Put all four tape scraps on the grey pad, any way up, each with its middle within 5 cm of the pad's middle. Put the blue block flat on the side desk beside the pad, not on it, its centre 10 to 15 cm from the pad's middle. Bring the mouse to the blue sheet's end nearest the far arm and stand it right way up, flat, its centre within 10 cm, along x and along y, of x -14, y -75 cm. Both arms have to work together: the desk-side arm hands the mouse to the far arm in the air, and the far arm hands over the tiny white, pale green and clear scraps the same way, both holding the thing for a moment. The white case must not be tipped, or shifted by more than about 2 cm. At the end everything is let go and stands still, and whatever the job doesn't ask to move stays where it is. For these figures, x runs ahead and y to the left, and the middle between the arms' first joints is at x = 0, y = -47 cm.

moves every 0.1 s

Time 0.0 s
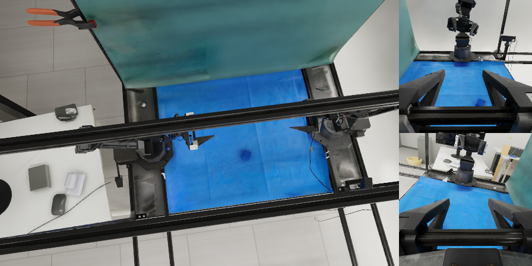C575 R600771341402505483482479596056 L515769328599500513513498401057

L499507482500507508500
L497514465499514517500
L494516449500520523500
L491513443502523524500
L485512441504524524500
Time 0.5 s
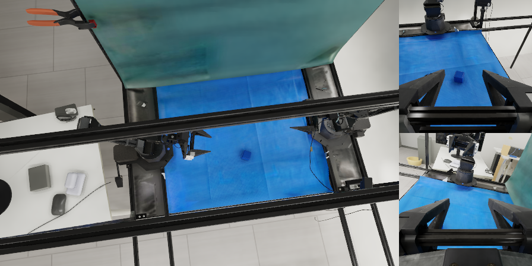C575 R600771341402505483482479596056 L513778310595530489489498401057

L481512441506525524500
L477512442508526522500
L473512443509527521500
L467511443510528519500
L462511443510530517500
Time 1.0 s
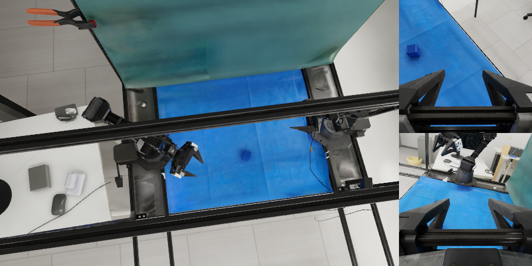C575 R600771341402505483482479596056 L500786285567562460450499413057

L455509443511532514500
L450507445510532511500
L442505449509534508500
L437502453507534505500
L432500460505535503500
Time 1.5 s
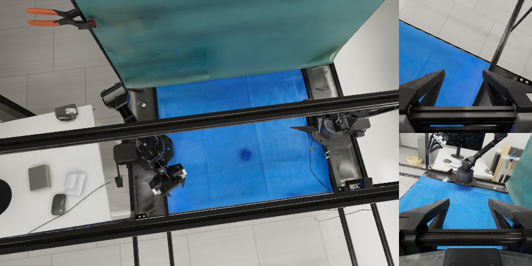C575 R600771341402505483482479596056 L478791264534577447417499444057

L427499465504536502500
L424498475504536501500
L421497481503536500500
L420497492503536499500
L419497499502536499500
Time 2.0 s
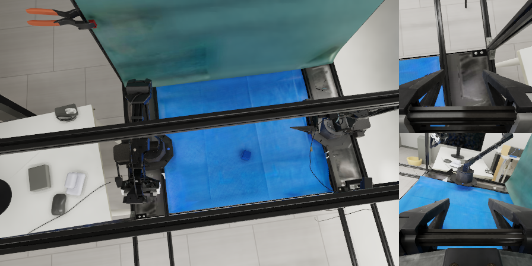C575 R600771341402505483482479596056 L440793254498583444400499503057

L421499509503536499500
L423500516503535499500
L424504520507529499500
L423509521510523498500
L422514511512506497500
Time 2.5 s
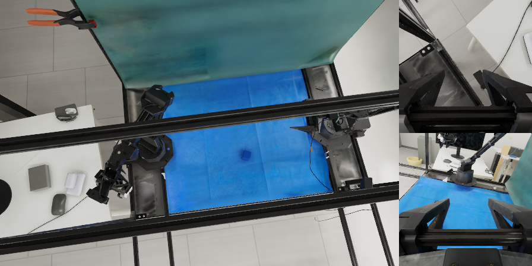C575 R600771341402505483482479596056 L409797262477588458410497543057

L422517501512491497500
L421520493509481496500
L422521490506478495500
L422522488502478496500
L422522488499479497500
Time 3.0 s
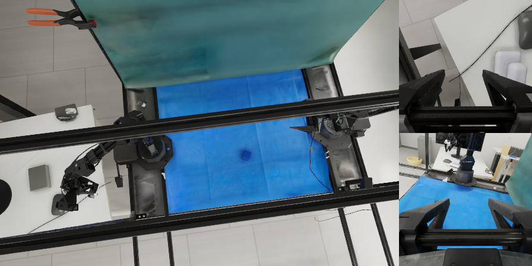C575 R600771341402505483482479596056 L375810260493595471401497515057

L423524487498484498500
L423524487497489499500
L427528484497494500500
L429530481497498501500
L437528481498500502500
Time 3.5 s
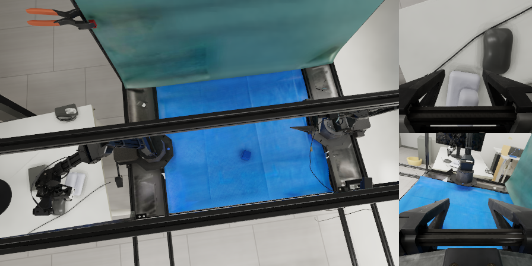C575 R600771341402505483482479596056 L340829254503595470400502497057

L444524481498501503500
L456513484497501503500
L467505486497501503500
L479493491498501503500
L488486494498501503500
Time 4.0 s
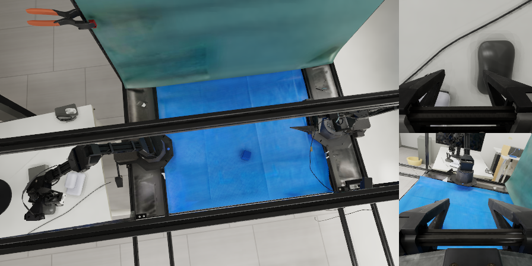C575 R600771341402505483482479596056 L326841249503595470400502497057

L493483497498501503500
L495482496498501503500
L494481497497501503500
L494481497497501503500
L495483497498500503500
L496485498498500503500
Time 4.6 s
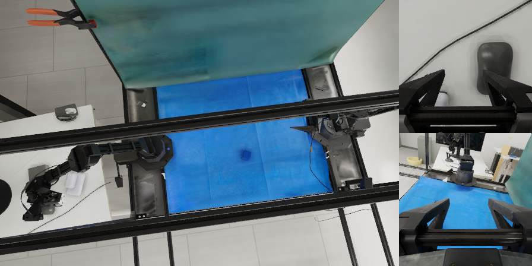C575 R600771341402505483482479596056 L325839248502595469400501497057

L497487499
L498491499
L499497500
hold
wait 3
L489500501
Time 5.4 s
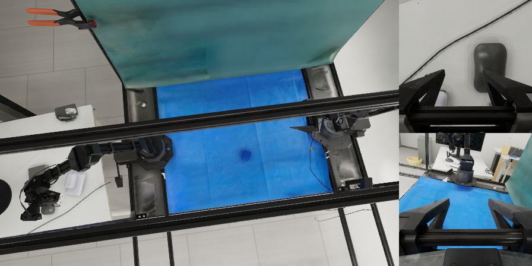C575 R600771341402505483482479596056 L324836247499595467400498498057

L479501501
L473505502
L472511506502499498500
L477511504502499498500
L484511503502500497500
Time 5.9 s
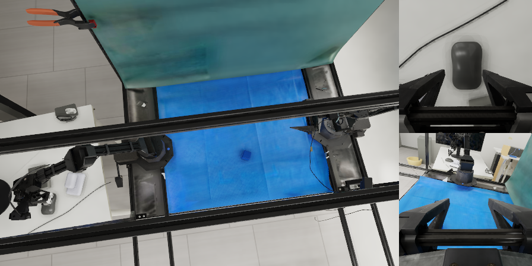C575 R600771341402505483482479596056 L313834248499594467400497496057

L492511501
L498510501
L500510500
L501510500
L501510501
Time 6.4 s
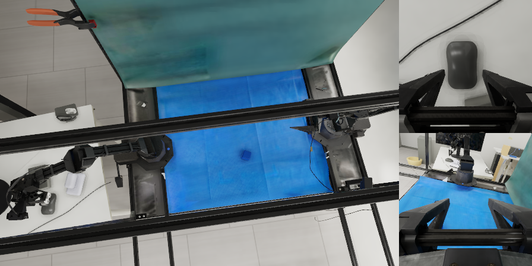C575 R600771341402505483482479596056 L311834248499595467400498496057

L501510501
L501509501
L501505500
hold
hold
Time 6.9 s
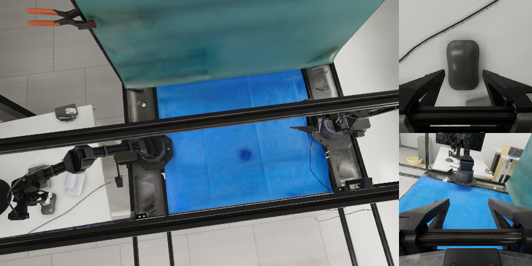C575 R600771341402505483482479596056 L311836248500595468400499497057

hold
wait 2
L500511500500499500500
L501521499
L502526499500498500500
L505528500
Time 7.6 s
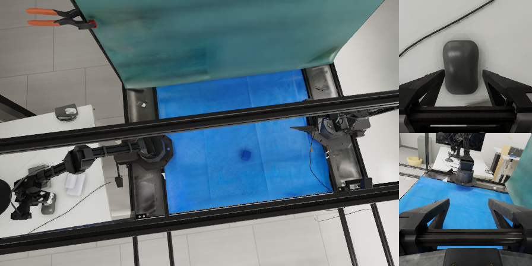C575 R600771341402505483482479596056 L311842248500595468400498496057

L507528502501498498500
L510528502501499496500
L510526504498499495500
L512526504494499495500
L513529506490499494500
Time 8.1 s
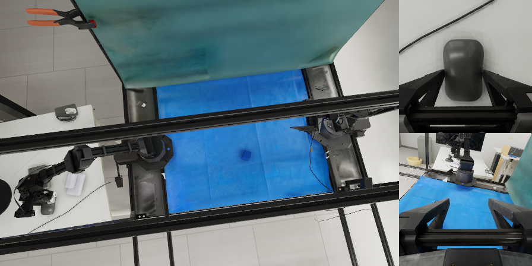C575 R600771341402505483482479596056 L311846249501592462400499495058

L514533508487500494500
L516537508486500493500
L517540508486500493500
L518544510491500492500
L520547510495500492500
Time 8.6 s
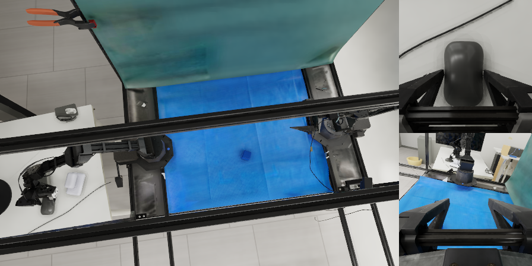C575 R600771341402505483482479596056 L311847249502580440400499495060

L521550511507499491500
L524553511517498490500
L525553511526497491500
L525552511530496491506
L525551512526495491500
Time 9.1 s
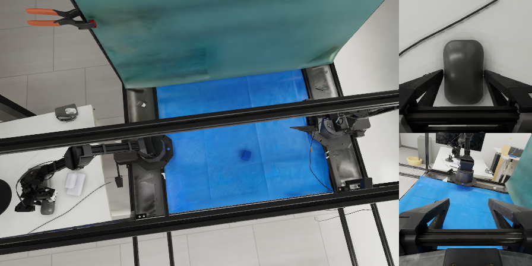C575 R600771341402505483482479596056 L311847249501588452400500497061

L525550512520495491500
L525550512508496491500
L524549512499497490500
L524549512494497490500
L524551512492498490500
